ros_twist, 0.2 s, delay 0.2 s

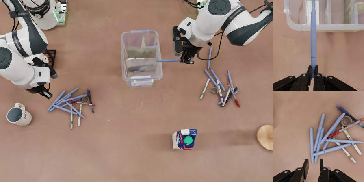R 535 -399 147, -1 0 -100, 59 81 -1, 26. L 383 246 197, -2 -14 -99, -100 -5 3, 9. Camera 860 38 1059, -35 -1 -94, 1 100 -2

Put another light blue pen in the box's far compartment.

right_twist: {linear: {x: 0.000, y: 0.000, z: 0.000}, angular: {x: 0.00, y: 0.00, z: 0.00}}
right_gripper: {position: 0.026}
left_twist: {linear: {x: -0.002, y: 0.001, z: -0.001}, angular: {x: 0.01, y: 0.01, z: 0.00}}
left_gripper: {position: 0.000}
